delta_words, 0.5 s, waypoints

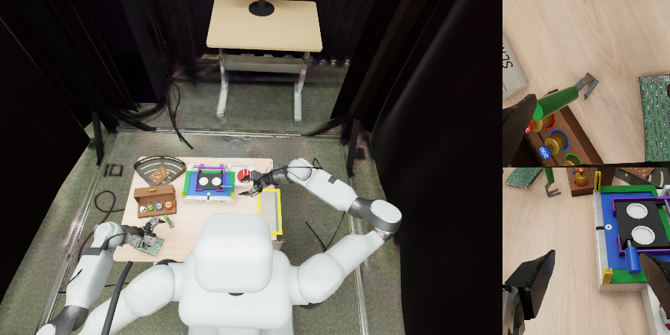R -26 1127 554, -79 61 5, 5 -1 100, 71. L -399 1253 380, 33 88 33, -37 44 -82, 99. Camera 1366, 2 86 51, 100 -2 0

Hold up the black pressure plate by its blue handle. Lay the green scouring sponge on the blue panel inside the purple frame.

R left 45 down 96 away 69 tipaway 4 ccw 1 tipright 20 close 34 L left 74 down 11 near 26 tipnear 23 ccw 4 tipleft 13 open 1
